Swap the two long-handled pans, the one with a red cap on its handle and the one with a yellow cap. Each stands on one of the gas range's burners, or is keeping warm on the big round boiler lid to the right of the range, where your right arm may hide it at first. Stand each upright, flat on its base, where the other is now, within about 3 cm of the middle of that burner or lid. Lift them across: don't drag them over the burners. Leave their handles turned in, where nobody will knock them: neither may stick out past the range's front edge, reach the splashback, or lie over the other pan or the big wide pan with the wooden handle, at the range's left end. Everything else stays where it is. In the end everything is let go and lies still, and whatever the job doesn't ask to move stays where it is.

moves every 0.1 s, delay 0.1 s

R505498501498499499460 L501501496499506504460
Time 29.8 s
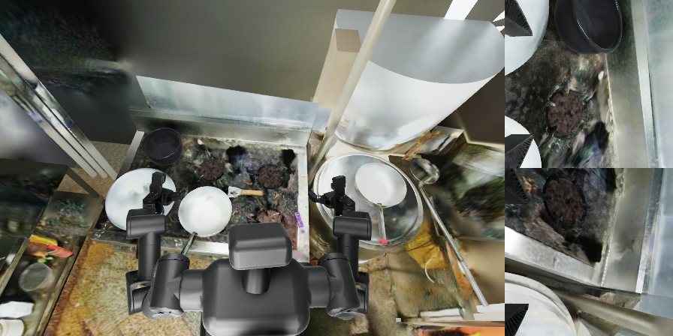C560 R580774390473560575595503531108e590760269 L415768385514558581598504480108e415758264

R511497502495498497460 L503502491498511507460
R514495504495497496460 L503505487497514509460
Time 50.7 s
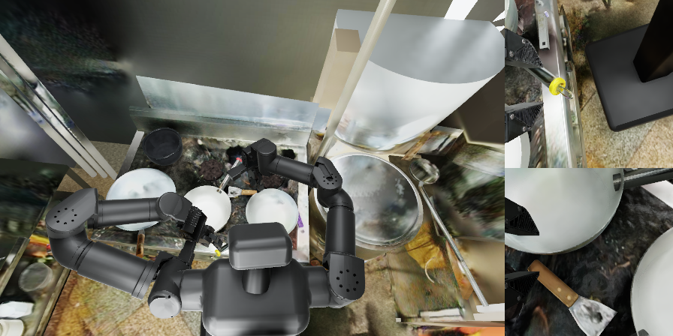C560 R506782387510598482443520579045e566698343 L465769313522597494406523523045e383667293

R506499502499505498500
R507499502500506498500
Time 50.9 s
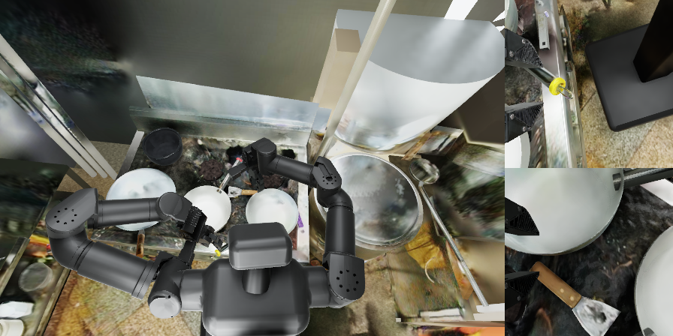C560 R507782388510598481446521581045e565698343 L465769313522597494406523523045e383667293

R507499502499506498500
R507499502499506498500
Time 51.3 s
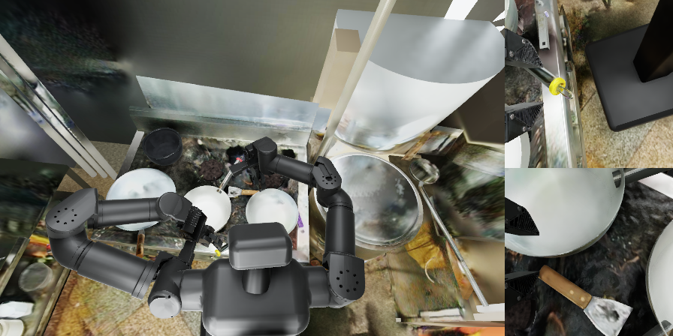C560 R510782389511597480453523585045e565698344 L465769313522597494406523523045e383667293

Re498494501
R500498501
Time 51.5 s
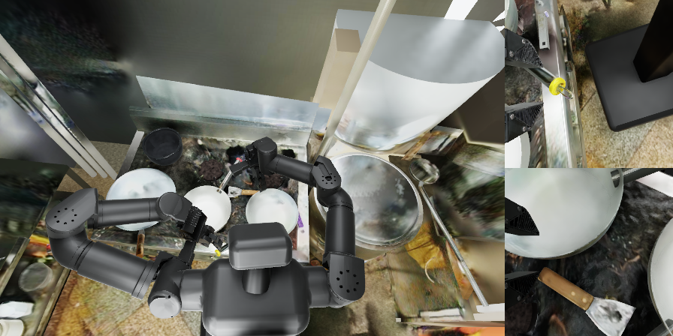C560 R511782388511597479454524586045e565697344 L465769313522597494406523523045e383667293

hold
hold
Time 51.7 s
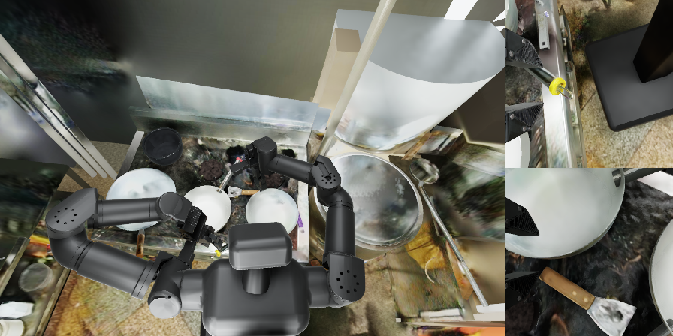C560 R510782389511597479454524586045e565696344 L465769313522597494406523523045e383667293

hold
R502510498
R504521497
R505528494
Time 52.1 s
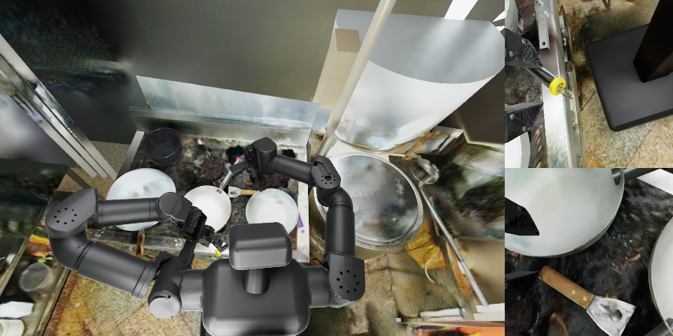C560 R510784389511597480454523586045e565697344 L465769313522597494406523523045e383667293

R506529494
R505527494
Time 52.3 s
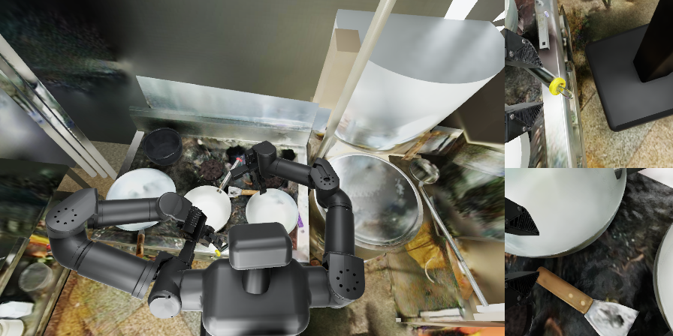C560 R511789387511597480454523586045e565700343 L465769313522597494406523523045e383667293

R505526494
R504516496499500500460
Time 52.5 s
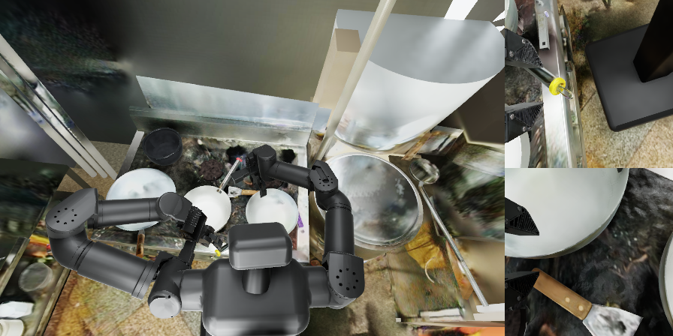C560 R512795386511597480454523586045e565702343 L465769313522597494406523523045e383667293

R502506498499500500460
R501500500500500500464
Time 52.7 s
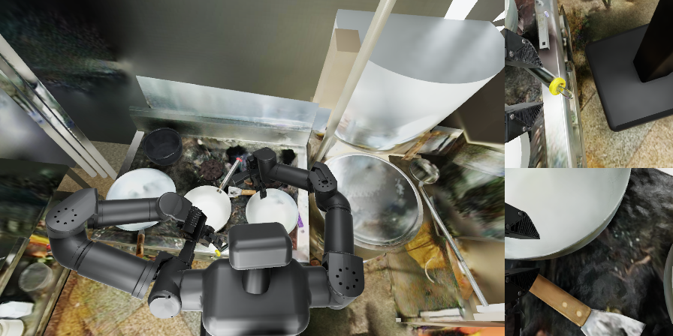C560 R512797386511597479454524586027e565704343 L465769313522597494406523523045e383667293

R500500500500500500483
hold
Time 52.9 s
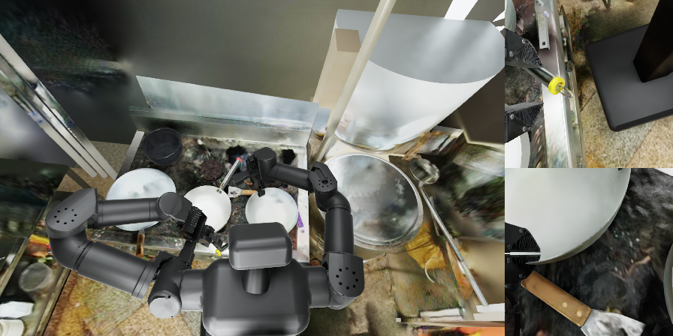C560 R512797386511597479454524585004e565704343 L465769313522597494406523523045e383667293

hold
hold
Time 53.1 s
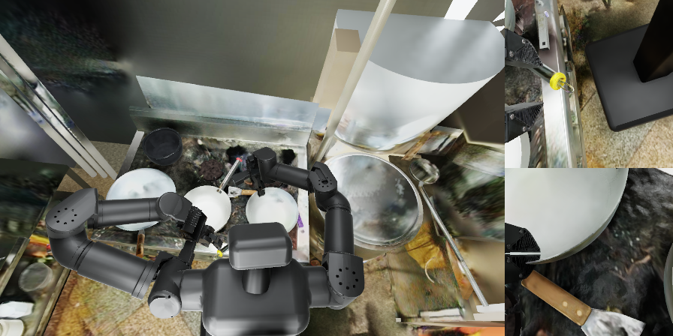C560 R512797386511597479454524586004e565704343 L465769313522597494406523523045e383667293

R501491500
R501482500
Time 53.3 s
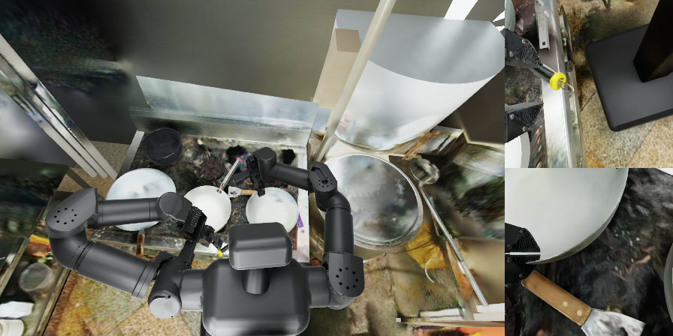C560 R512797386511597479454524586004e565704343 L465769313522597494406523523045e383667293

R500469500
R499460501
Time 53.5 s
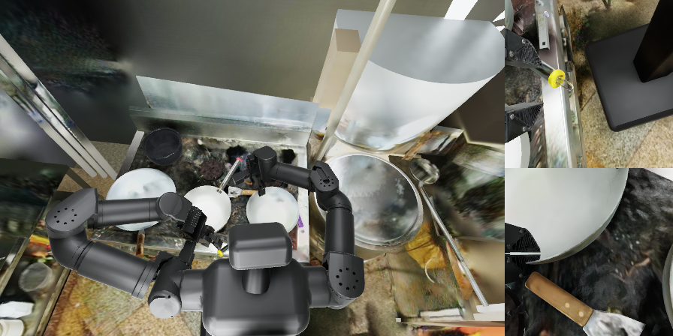C560 R513792385512597479454524586004e567701343 L465769313522597494406523523045e383667293

R499472501
R499488502
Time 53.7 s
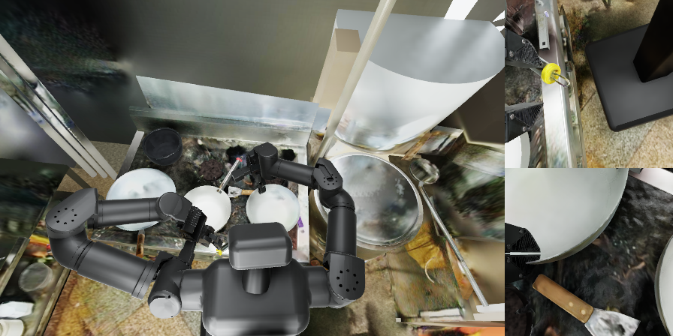C560 R513785386511597479454524586004e568698343 L465769313522597494406523523045e383667293

R500498500
hold
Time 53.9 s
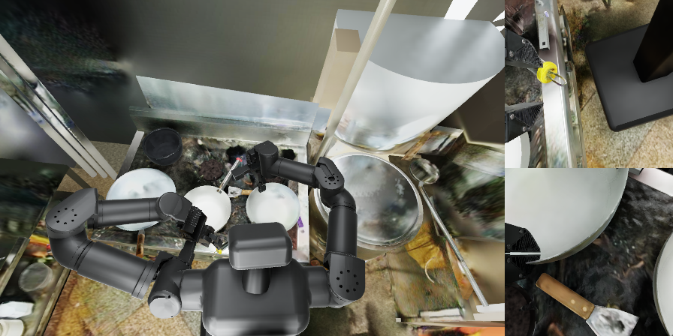C560 R513785386511597479454524586004e569697343 L465769313522597494406523523045e383667293

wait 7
R510488501500494500497
R520477503500489500497
R530477507501487499497
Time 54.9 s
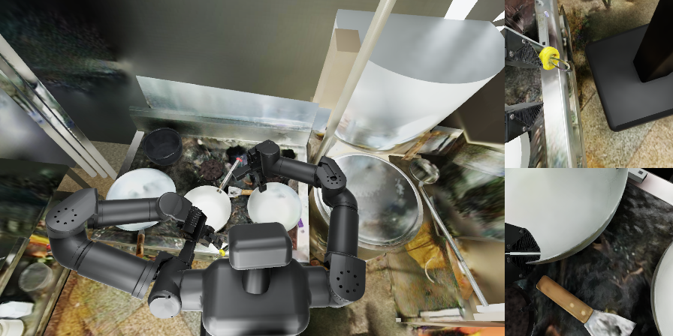C560 R516781385513597479447524581004e572695343 L465769313522597494406523523045e383667293

R532483506501485500497
R535490503500484500497
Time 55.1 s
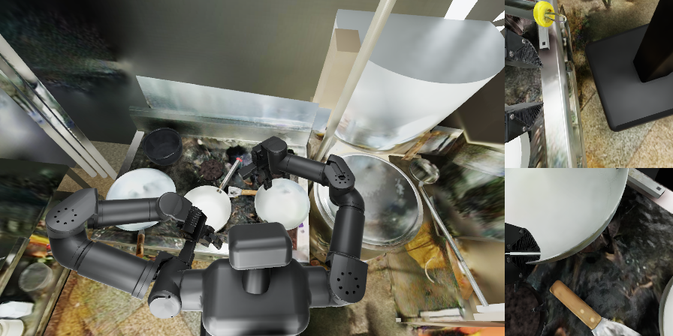C560 R522777386515597481438524575004e578692342 L465769313522597494406523523045e383667293

R536492504500484499497
R537495503500484499497e524487494
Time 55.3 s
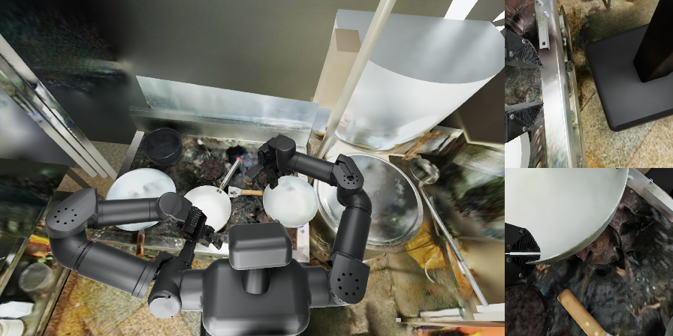C560 R527776386516597483431524568004e582690341 L465769313522597494406523523045e383667293

R536496502501485500497e524487493
R538497502501486500497
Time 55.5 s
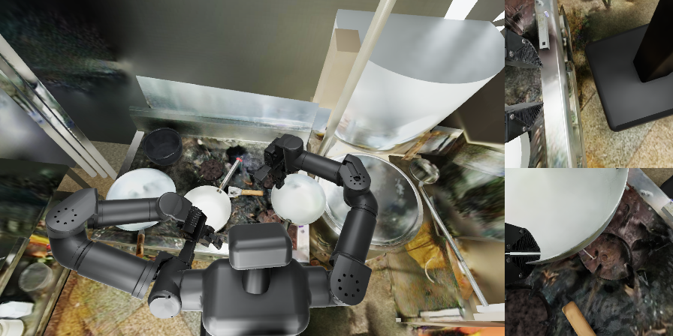C560 R536774386519597485422524557004e588688339 L465769313522597494406523523045e383667293

R537498501501485499497
R536500500500485499497
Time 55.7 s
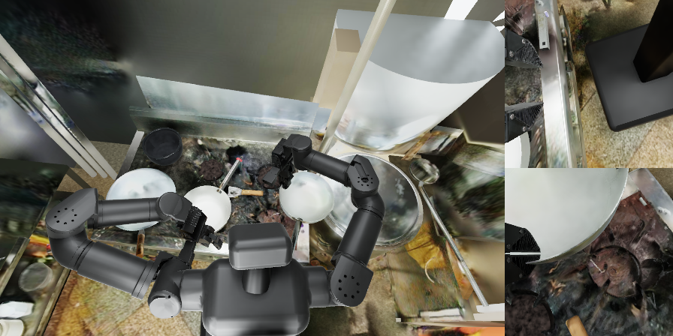C560 R544774386521597488416524548004e592687337 L465769313522597494406523523045e383667293

R535500500500486500497
R537501501500487500497
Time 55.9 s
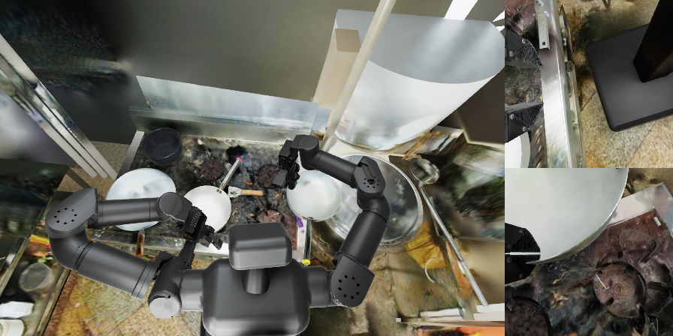C560 R550774385522597490411524538004e596686335 L465769313522597494406523523045e383667293

R538500501500487500497
R537501500501487500497
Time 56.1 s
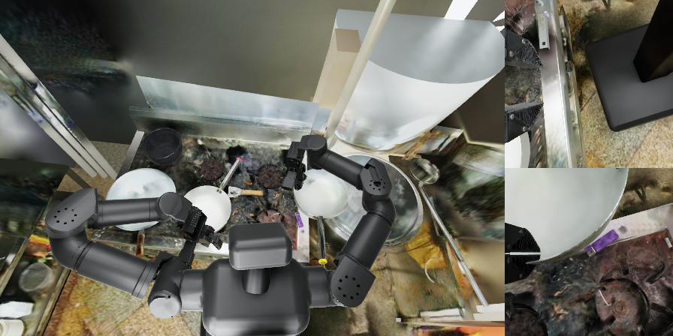C560 R557774385522597492407524529004e600686333 L465769313522597494406523523045e383667293

R536501500501488500497
R536500499500488499497
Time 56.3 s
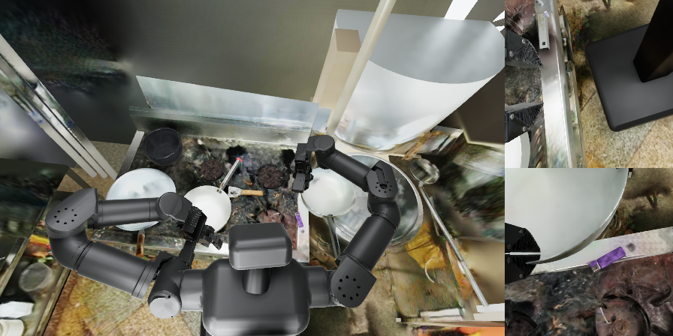C560 R565774384523597495405523520004e604686331 L465769313522597494406523523045e383667293

R536500499500488499497
R537500500500488500497
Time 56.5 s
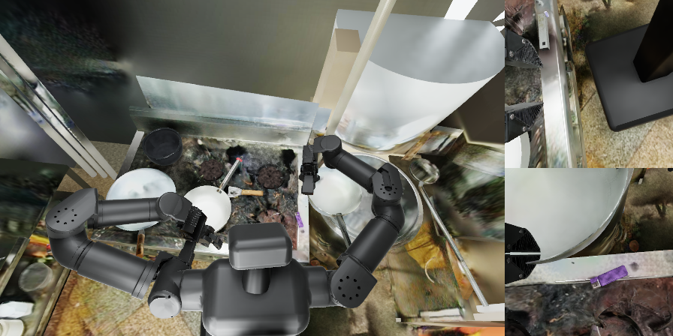C560 R571774383524597497403524510004e606685329 L465769313522597494406523523045e383667293

R537501499500488500497
R537500500501489500497
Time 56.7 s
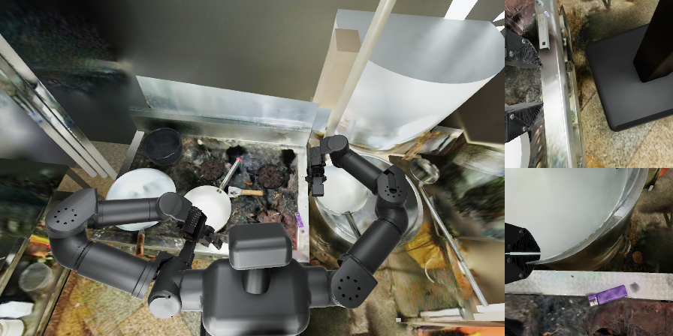C560 R577774383524597499403524503004e608685327 L465769313522597494406523523045e383667293

R535500500501489500497
R536500500500489500497
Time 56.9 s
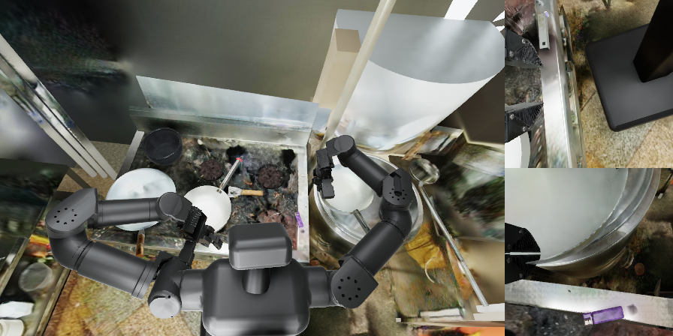C560 R586774382524597502403524492004e611685325 L465769313522597494406523523045e383667293

R535500500500489500497
R535501500500490499497
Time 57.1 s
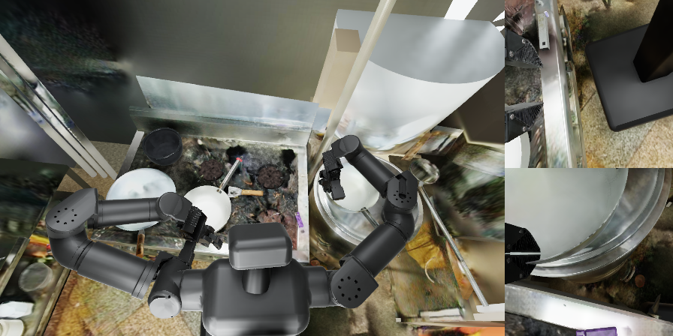C560 R593774382523597504404524484004e613686323 L465769313522597494406523523045e383667293

R535502499500490500497
R535502499500489500497
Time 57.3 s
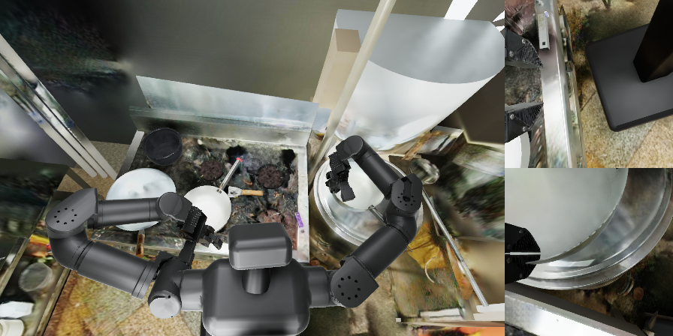C560 R599774381523597505405524478004e614686322 L465769313522597494406523523045e383667293

R535502499500490500497
R532502499500490500497
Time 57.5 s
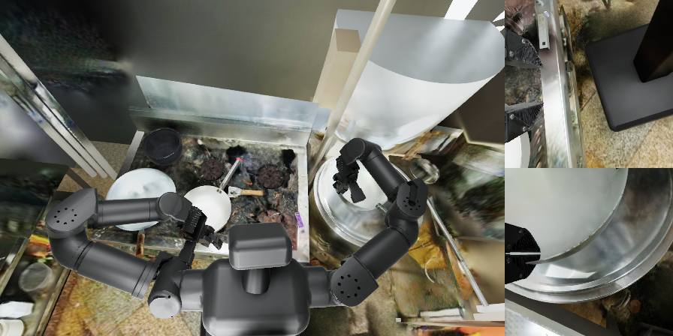C560 R608775381523597507408524469004e617688319 L465769313522597494406523523045e383667293

R532503499500489500497
R533504500500489500497e516492481
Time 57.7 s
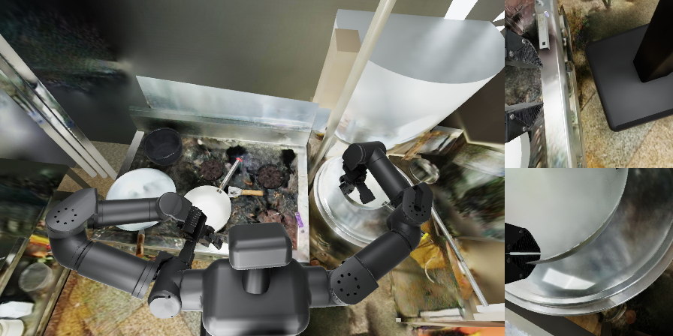C560 R613775381522597509410524464004e619688317 L465769313522597494406523523045e383667293

R533505499500489500497e516488480
R537505499501489499497
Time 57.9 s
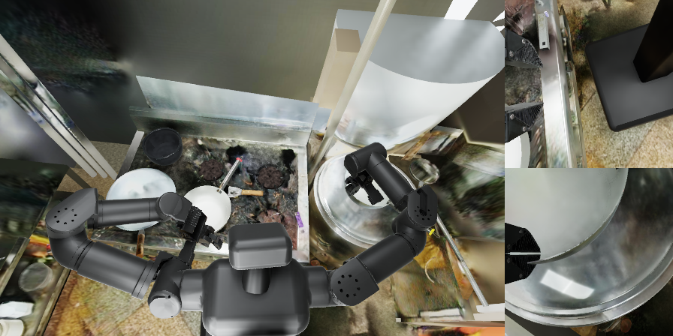C560 R621777381520597511414522455004e623687312 L465769313522597494406523523045e383667293

R537506499501490498497
R522505498500494499497
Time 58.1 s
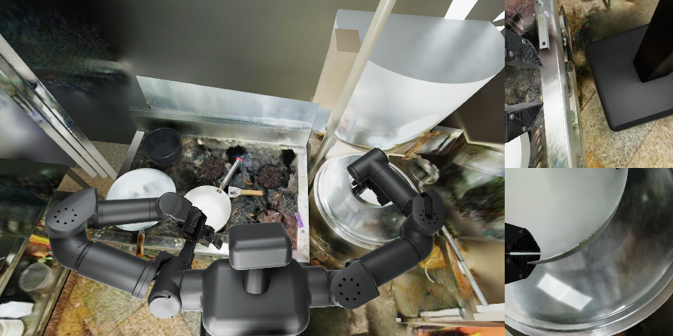C560 R626777380520597513417523450004e625686309 L465769313522597494406523523045e383667293

R516508499500496499497
R516511502500495499497
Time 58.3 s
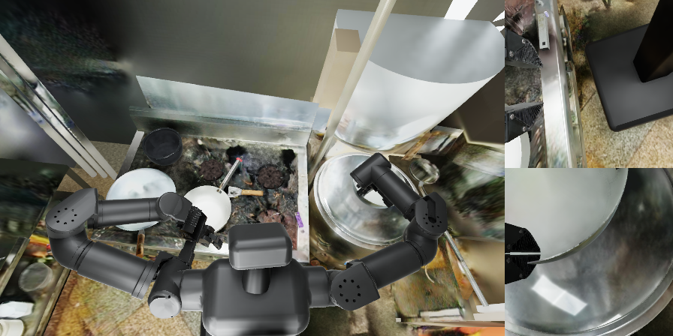C560 R630779380519597514419523446004e626686306 L465769313522597494406523523045e383667293

R520511500500495499497
R513507499
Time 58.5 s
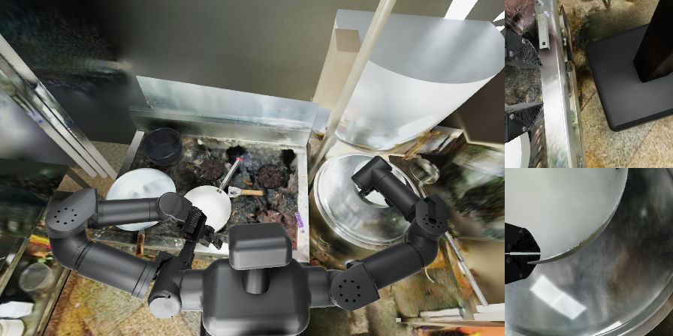C560 R634782380519597514421523443004e627686305 L465769313522597494406523523045e383667293

R506507500
R502509501
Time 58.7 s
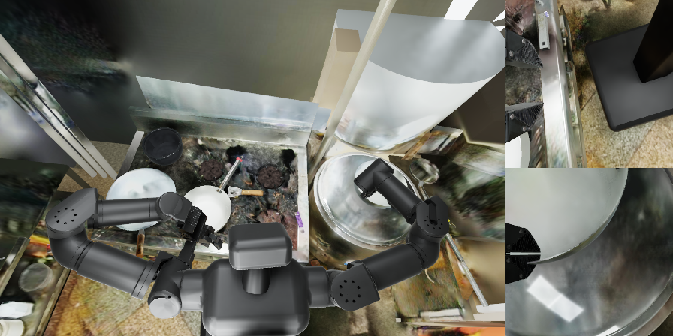C560 R635783380519597514421523443004e628687304 L465769313522597494406523523045e383667293

R502510501
R502508501
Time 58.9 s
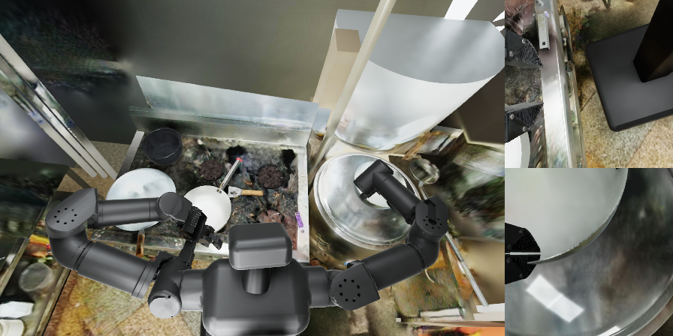C560 R635785379519597514421523443004e627687305 L465769313522597494406523523045e383667293

R501506502
R501506502
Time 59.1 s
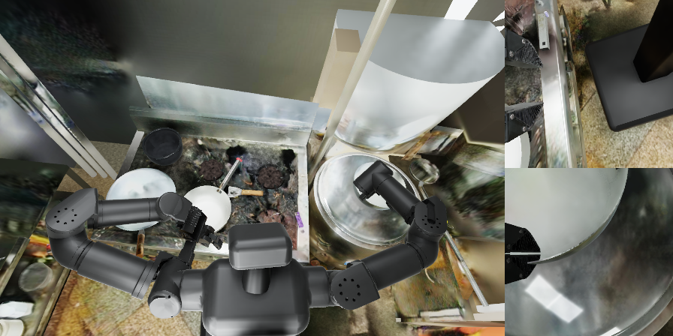C560 R635787379519597514421523443004e627688305 L465769313522597494406523523045e383667293

R501507502
R501507501
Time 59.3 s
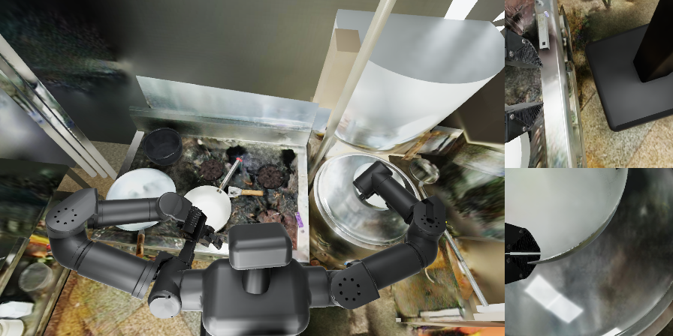C560 R635788379519597514421523443004e627688305 L465769313522597494406523523045e383667293

R502504501
R502501502
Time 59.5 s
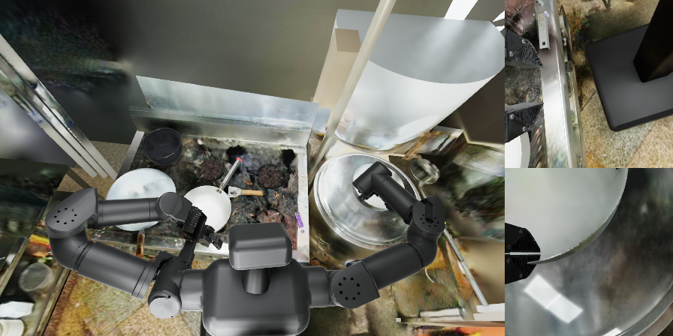C560 R635789379519597514421523443004e627689305 L465769313522597494406523523045e383667293

R501501502
hold
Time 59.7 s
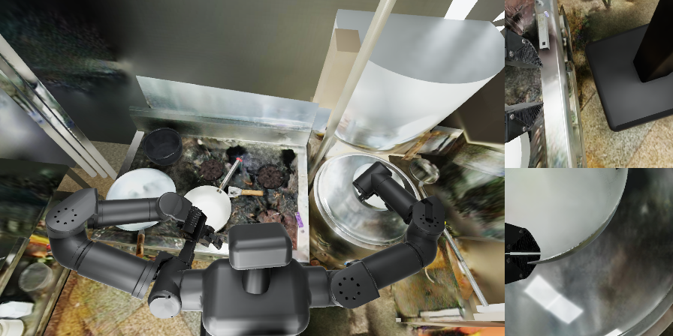C560 R635789380519597514421524443004e627689306 L465769313522597494406523523045e383667293

hold
hold
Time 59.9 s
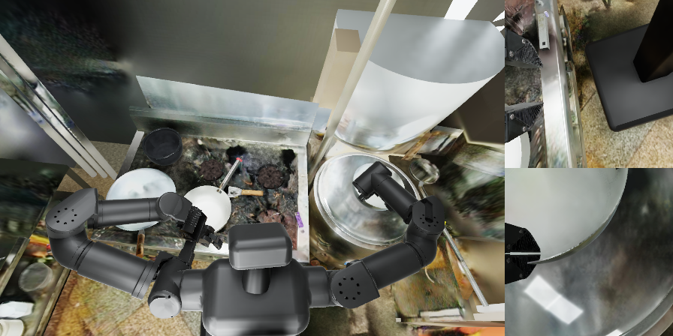C560 R635789380519597514421524443004e627689306 L465769313522597494406523523045e383667293

R501500500500500499522
R501500500500500500522
R500501499499500500518
